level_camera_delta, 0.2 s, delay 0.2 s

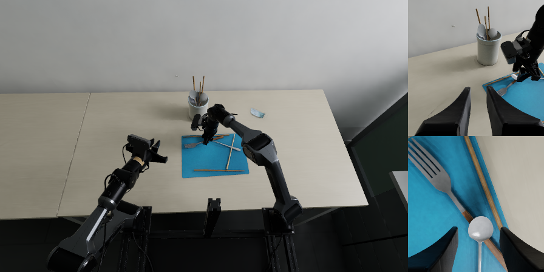R 44 1002 584, -12 99 3, 32 1 95, 47. L -175 801 436, 31 42 86, 94 0 -34, 18. Camera 1046, 2 86 51, 100 -2 0

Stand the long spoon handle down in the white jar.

R500515501501500501499 L500500500500500500501
